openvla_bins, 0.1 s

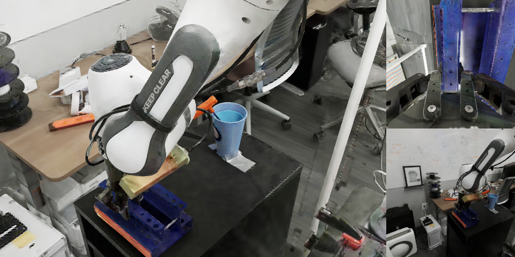R -130 170 864, 0 81 59, 69 -43 58, 26. Camera 739, 0 -79 -61

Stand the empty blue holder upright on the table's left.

128 128 128 128 128 128 0
